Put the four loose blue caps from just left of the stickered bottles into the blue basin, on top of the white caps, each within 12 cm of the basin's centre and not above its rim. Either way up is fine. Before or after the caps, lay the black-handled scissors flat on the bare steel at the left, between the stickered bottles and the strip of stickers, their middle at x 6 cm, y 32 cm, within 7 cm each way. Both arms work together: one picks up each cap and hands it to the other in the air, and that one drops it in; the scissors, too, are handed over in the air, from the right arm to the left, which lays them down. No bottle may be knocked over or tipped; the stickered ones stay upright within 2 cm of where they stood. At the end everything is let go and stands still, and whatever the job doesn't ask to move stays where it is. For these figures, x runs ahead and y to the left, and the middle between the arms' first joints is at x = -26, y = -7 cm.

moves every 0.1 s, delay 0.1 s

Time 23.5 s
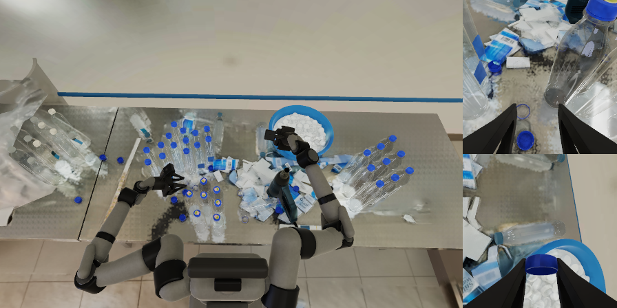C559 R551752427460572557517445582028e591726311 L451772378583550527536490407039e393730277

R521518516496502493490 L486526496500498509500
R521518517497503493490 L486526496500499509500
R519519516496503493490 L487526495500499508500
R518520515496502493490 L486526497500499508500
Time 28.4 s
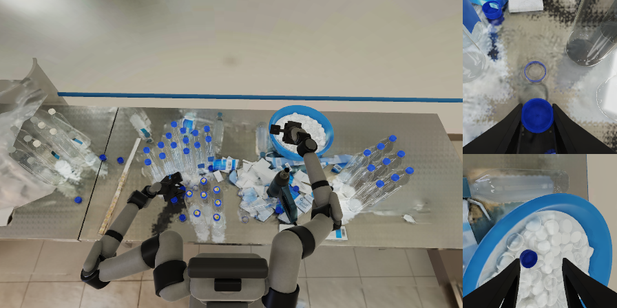C559 R565763440480582554516448584040e583721322 L447793380568568528538500408028e395733281

R461469474505496509500 L514468500499500490490
R465468475507497509500 L512468502499500491490
R469470475507498510500 L513469501498500490490
R467472474507498510500 L513468502498501490490
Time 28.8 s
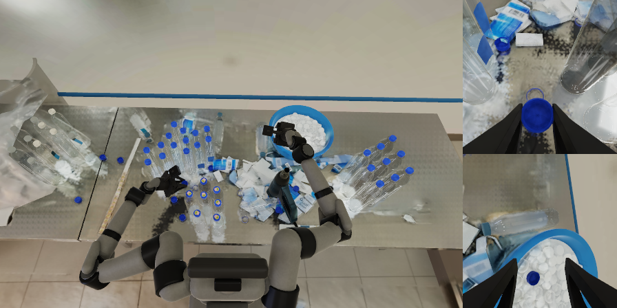C559 R550749430467573561519442579045e590723314 L451780382575559530540495409028e395732281

R464471474508497511500e506517484 L513467504499501490490
R463471474508496511500e503520486 L513464506500501490490
R463475473509495513500 L514463507500501489490
R460475472510494514500 L514464506500501489490
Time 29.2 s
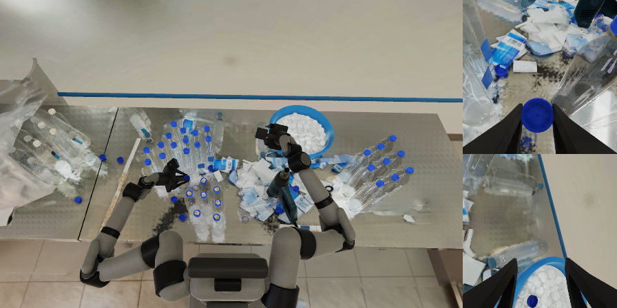C559 R535734421454557568525435572045e593729308 L455768383582549529539487409028e395732282

R466478476510495513500 L514464506500501490490
R468480478510494513500 L514464506500501490490
R471487479510494514500 L517464505501502489490
R471492478511494514500 L519466504500502489490
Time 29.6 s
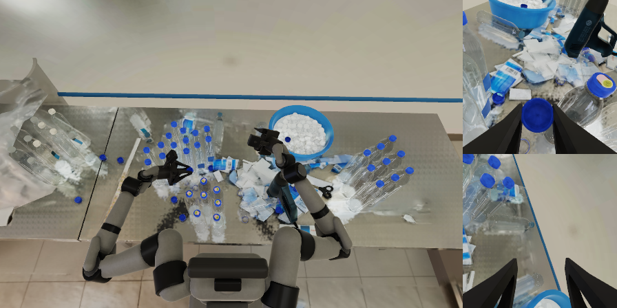C559 R522723411441536572532429563045e591737303 L460755386588537529537481409028e396733285

R471499478510494514500 L520467502499502489490
R471501478511494514500e491523483 L520467503500501490490
R472503477511493515500e490522483 L522467503501501490490
R473505477511493515500 L523468501500502489490
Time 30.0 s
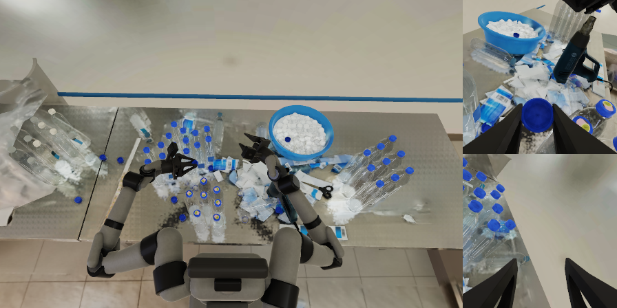C559 R510721403429511570542427554045e587748297 L467742388593524527533475409028e398735289

R475505478511494515500 L523469501500501490490
R475506478510494514500 L523469501500501490490
R486505489505497508500 L516480499500501494490
R488504490505497508500 L514483500500501495490
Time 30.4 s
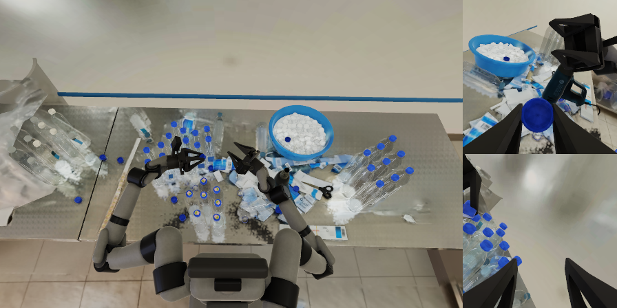C559 R499723393423486562552429547045e581756291 L476730389596511526528470409028e401737293

R487500488507496509500e493506498 L515483500500501494490
R484505486506495509500e492506497 L516481500500501494490
R492504493504498504500 L511488499500501496490
R493502494503499504500 L510489498501501497490
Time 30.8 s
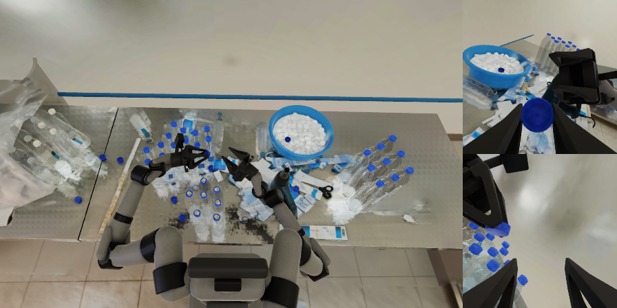C559 R495723389423473558557430544045e578759290 L480726389596505526526468409028e403739295

R491500492503498505500 L510490499500500497490
R491503492503498505500 L510489498500501497490
R494502494503498504500 L509490498501501497490
R494502494502498504500e497501501 L508492499
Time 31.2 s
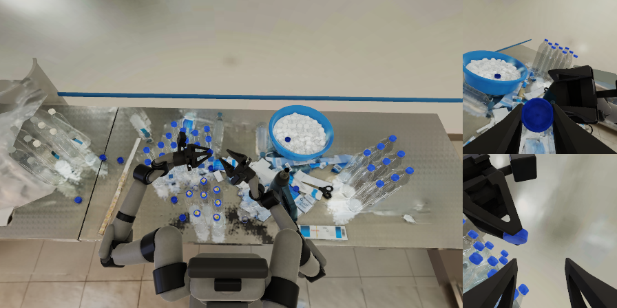C559 R493723387423466555560431541045e576761290 L482723389597502526525467409028e404739297

R494502495502498504500 L508492498500501497490
R493502495503498503500 L508491498
R494500496503499502500 L507493499
R496498497 L505495498
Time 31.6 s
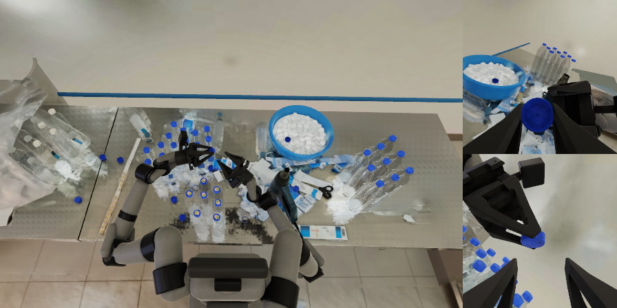C559 R491724385424461552562433541045e574762290 L484721390597500526524467409028e405740298

R498499498 L503496498
L503497498
L503497498
L503497498
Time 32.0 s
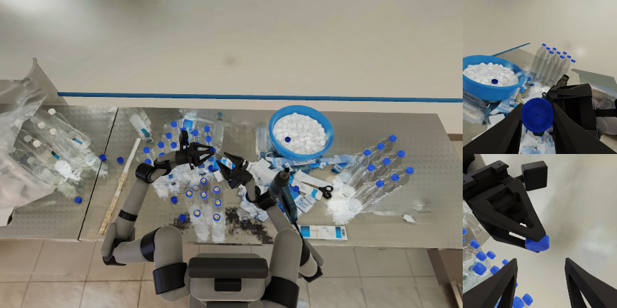C559 R490724385424460551562433541045e574762290 L485720389597500525524467409028e405740298

L502499499
hold
hold
hold
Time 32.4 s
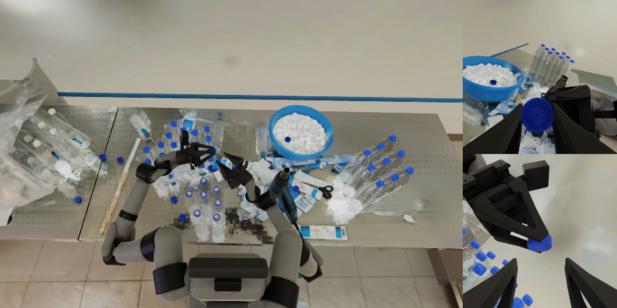C559 R490724384424460551562433540045e573762290 L486720389597499525523467409028e405740298

hold
R489495507
R478491514500500501500
R480489514
R488490510
R494496507
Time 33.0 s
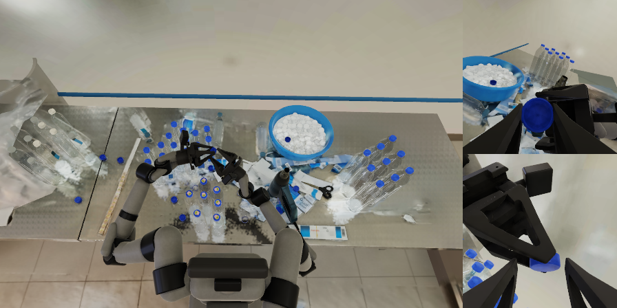C559 R483720388424458550563434540045e568763295 L486720389597499525523467409028e405740298

R495499505
R498501504499500499474
R499501502499500499474
R500501501499500500487
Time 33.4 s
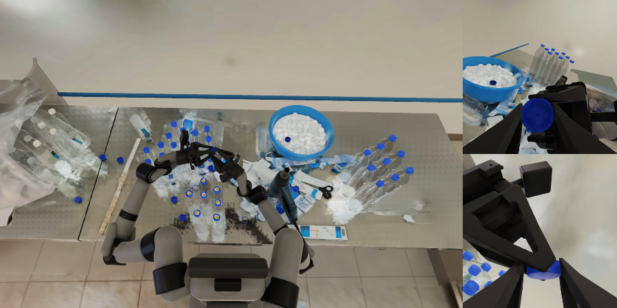C559 R482720389425458551564434540028e567763297 L486720389597499525523467409028e405740298

R499501501499500500492
R499502501499500500492
R499501501499500500492
L500500499500500499514
L500500499500500499513
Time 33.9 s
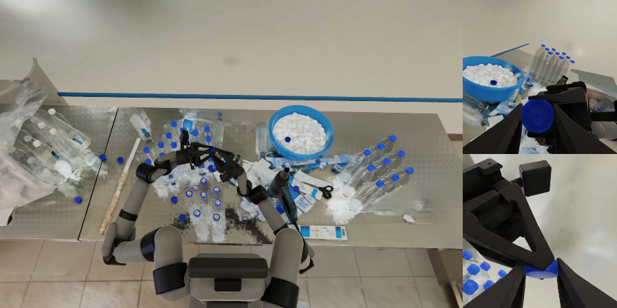C559 R482720389425458551564434540028e567763297 L486720389597499525524467409030e405740298

L500500499500500499510
hold
hold
hold
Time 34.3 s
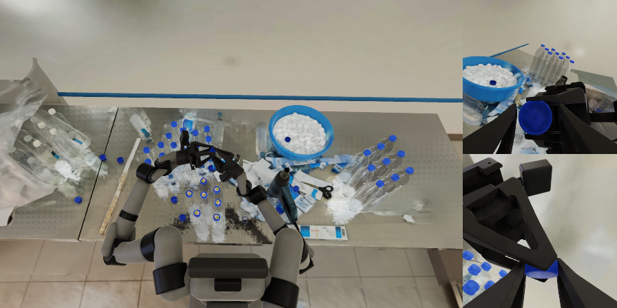C559 R482720389425459551564434540028e568762296 L486720389597499525523466409039e405740298

R511505500498501497490 L490500498
R521509501495503494490 L481501496
R529512509491505491490 L477509494500500503500
R528514515488506488490 L479516492500501505500
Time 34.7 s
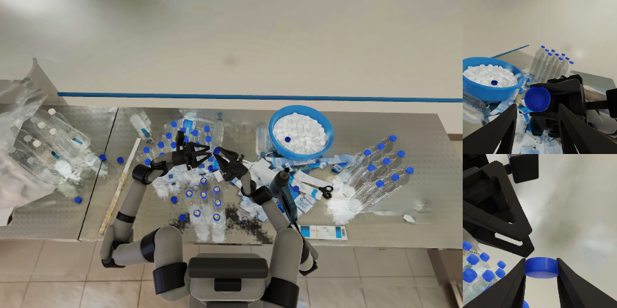C559 R489722391424467557561433542028e572761295 L480720388597499525524467409039e403740295

R528511518487507487490 L481521492500501506500
R527509517487506487490 L482522494501500507500
R527507517488505487490 L483524494501500507500
R528507518488505486490 L483523493501500507500
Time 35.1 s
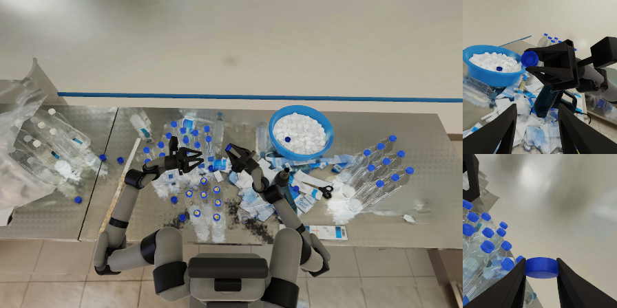C559 R499726399427490567554432549028e580756294 L473727385597506525525469408039e401739290

R527507518488505487490 L483524493500500508500
R527506518488506487490 L484524493500500508500
R527506517488505488490e519470512 L484524494501501508500
R528505516489504488490e519468512 L485525493501501508500
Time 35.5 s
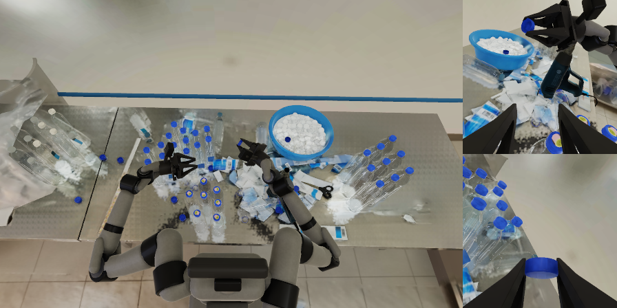C559 R510730406433515573547433557028e587748298 L467736383596515525528472408039e398738285

R531508519490505488490 L483525494500500508500
R531511519490505489490 L483525494500500508500
R530512517490504491490 L483525494500500508500
R530511516491503491490 L482525495500500508500
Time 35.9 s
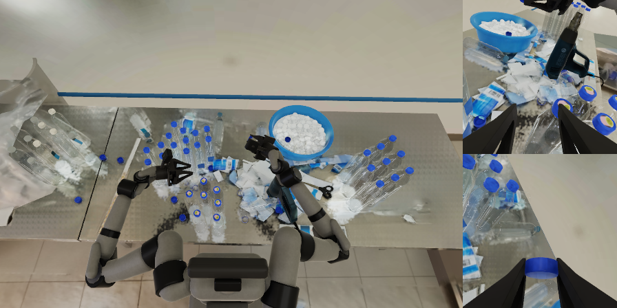C559 R521733413441536572540435565028e592738302 L461745380594525525530477408039e397737281

R531512517491503491490 L481526494500500508500
R532513517492504491490 L481526494500500508500
R529513515493504492490 L482525494500500508500e496494491
R530515514493503492490 L482525494500500508500e496494491
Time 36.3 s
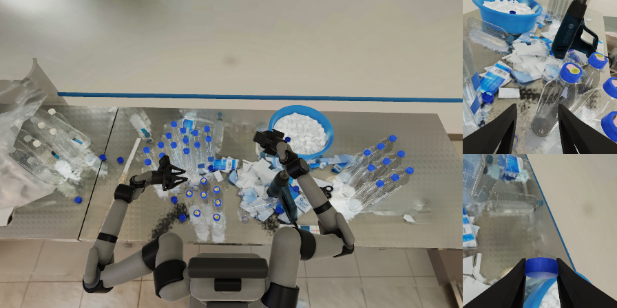C559 R533739420449551569537440571028e593731306 L455755378591534525533481407039e396736277

R531516515493503492490 L482525494500500509500
R531514515494503492490 L483525493500500508500
R528513514494502492490 L482524493500500508500
R528514514494502492490 L481525493500500508500
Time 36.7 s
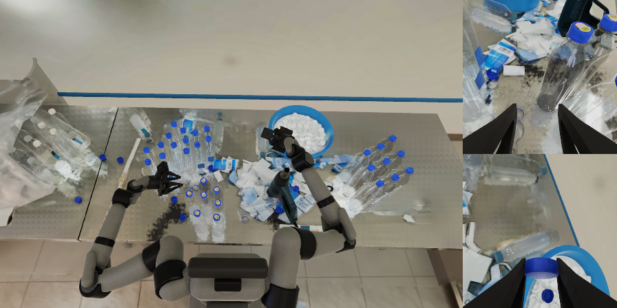C559 R546746426459563565534444576028e593726309 L449764376586544525535485407039e396735273

R526514513495502493490 L482524494500500508500
R525515513496502493490 L483524493500500508500
R526516513495502492490 L482524493501500508500
R525516512495503493490 L482524493500500508500
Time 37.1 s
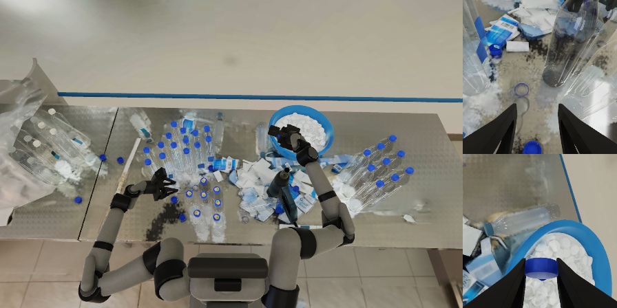C559 R557754431468573561531447579028e591723313 L442773373581552526536490407039e396736270

R524515513496503493490 L482525492500500508500
R524517513496502493490 L481524492500501508500
R523518512495502493490 L481523493500500508500
R522517512495502493490 L482523493500500508500
